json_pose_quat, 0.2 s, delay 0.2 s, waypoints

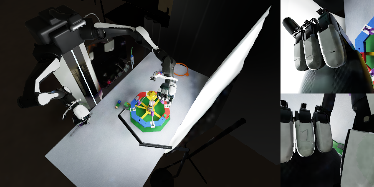R 221 -275 30, 0 1 -100, -99 -13 0, 33, tips 39 97 68, 40 39 74, 23 74 8, 39 72 -5, 53 72 -17. L 643 98 369, 77 -44 47, 25 -47 -85, 40, tips 29 -105 73, 31 -40 76, 20 -74 9, 32 -73 -5, 47 -73 -20. Camera 792 -290 1024, -36 40 -84, 74 67 0
{"right": {"position": [0.221, -0.275, 0.030], "rotation": [0.004, -0.753, 0.658, 0.001], "gripper": 0.033, "thumb": [0.039, 0.097, 0.068], "index": [0.040, 0.039, 0.074], "middle": [0.023, 0.074, 0.008], "ring": [0.039, 0.072, -0.005], "little": [0.053, 0.072, -0.017]}, "left": {"position": [0.643, 0.098, 0.369], "rotation": [0.321, -0.319, 0.404, -0.795], "gripper": 0.040, "thumb": [0.029, -0.105, 0.073], "index": [0.031, -0.040, 0.076], "middle": [0.020, -0.074, 0.009], "ring": [0.032, -0.073, -0.005], "little": [0.047, -0.073, -0.020]}}

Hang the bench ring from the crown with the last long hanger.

{"right": {"position": [0.220, -0.273, 0.015], "rotation": [0.006, -0.752, 0.659, 0.004], "gripper": 0.029}, "left": {"position": [0.643, 0.099, 0.369], "rotation": [0.321, -0.317, 0.404, -0.796], "gripper": 0.045, "thumb": [0.030, -0.104, 0.073], "index": [0.031, -0.040, 0.075]}}
